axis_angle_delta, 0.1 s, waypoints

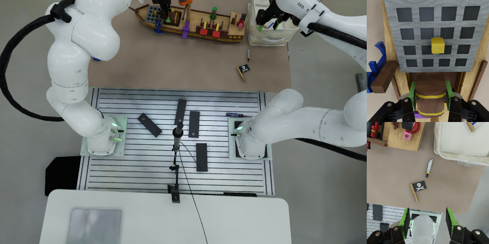R 387 -380 253, 0 0 -100, 18 -98 0, 62. L 593 67 68, -3 -18 -98, 99 -17 0, 47. Camera -240 -26 1003, 25 0 -97, 3 -100 1

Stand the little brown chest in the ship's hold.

right position: 0.0 0.0 0.0; rotation: 0.46 0.28 -0.84 0.3; gripper: 6.2
left position: 0.1 0.0 -0.7; rotation: -0.21 -0.96 0.17 0.2; gripper: 0.7
